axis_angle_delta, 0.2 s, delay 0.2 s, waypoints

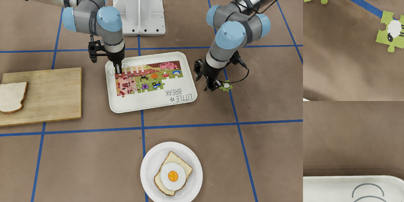R 332 -104 17, 0 0 -100, -99 -10 0, 0. L 438 253 53, -1 0 -100, 87 50 -1, 54. Camera 852 -40 828, -41 8 -91, 8 100 5

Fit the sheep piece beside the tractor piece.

right position: 0.0 0.0 0.0; rotation: 0.00 -0.82 0.57 0.3; gripper: 0.0
left position: 0.2 6.7 -0.1; rotation: 0.00 0.00 -1.00 14.3; gripper: 5.5
